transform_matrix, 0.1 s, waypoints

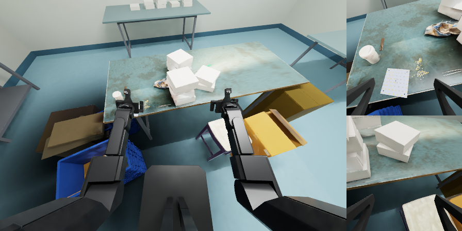R 612 -272 159, 85 -10 -52, -3 -99 13, 99. L 606 275 154, 83 12 -54, 4 -99 -14, 99. Base. Camera 217 23 672, 50 0 -87, 0 -100 0
right matrix: 0.533 -0.030 0.846 0.612 0.098 -0.991 -0.096 -0.272 0.840 0.134 -0.525 0.159; gripper: 0.099
left matrix: 0.553 0.043 0.832 0.606 -0.097 -0.989 0.115 0.275 0.827 -0.144 -0.543 0.154; gripper: 0.099
base: 0.000 0.000 0.000

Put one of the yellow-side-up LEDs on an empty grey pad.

right matrix: 0.534 -0.029 0.845 0.612 0.098 -0.991 -0.096 -0.272 0.840 0.134 -0.526 0.158
base: 0.015 -0.002 -0.007
